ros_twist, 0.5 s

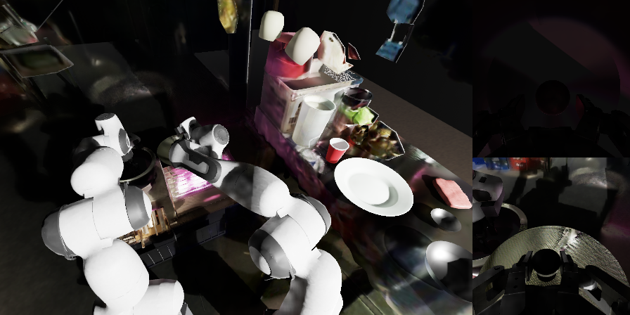R 588 266 464, 47 67 -57, 82 -57 0, 32. L 531 505 304, 2 0 -100, -50 -87 -1, 64. Camera -129 -28 1114, 71 3 -71, 6 -100 3

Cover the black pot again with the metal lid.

right_twist: {linear: {x: 0.000, y: 0.000, z: 0.000}, angular: {x: 0.00, y: 0.00, z: 0.00}}
right_gripper: {position: 0.000}
left_twist: {linear: {x: 0.000, y: 0.000, z: 0.118}, angular: {x: 0.00, y: 0.00, z: 0.00}}
left_gripper: {position: 0.064}
